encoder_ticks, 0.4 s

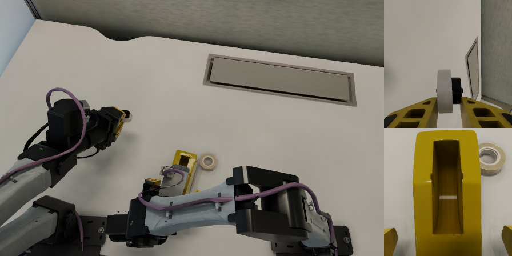R joints 91 123 84 -66 44 111, 106 34 45, 70 -17 -69, -23 -97 0, 94. L joints -16 52 20 -1 14 -82, 271 193 113, 72 -44 -54, 46 -27 84, 20. Camera -113 -14 792, 47 2 -88, 4 -100 0
3087,3443,3004,1293,2549,3308,94,1870,2643,2272,2038,2204,1119,20

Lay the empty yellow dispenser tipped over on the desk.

3086,3455,2999,1308,2546,3308,94,1870,2643,2272,2038,2204,1119,16
